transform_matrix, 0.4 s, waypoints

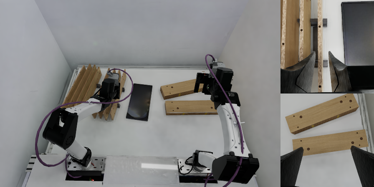R 343 -334 301, 84 -6 -54, -8 -100 -1, 92. L 414 166 143, 84 -13 -52, -16 -99 0, 24. Camera -178 -6 972, 57 2 -82, 2 -100 -1
right matrix: 0.542 -0.079 0.836 0.343 -0.049 -0.997 -0.062 -0.334 0.839 -0.008 -0.544 0.301; gripper: 0.092
left matrix: 0.518 -0.158 0.841 0.414 -0.084 -0.987 -0.134 0.166 0.851 -0.001 -0.524 0.143; gripper: 0.024

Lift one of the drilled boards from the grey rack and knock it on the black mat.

right matrix: 0.549 0.012 0.836 0.376 -0.179 -0.975 0.132 -0.311 0.816 -0.222 -0.533 0.304
left matrix: 0.505 -0.167 0.847 0.416 -0.082 -0.986 -0.146 0.167 0.859 0.004 -0.511 0.090
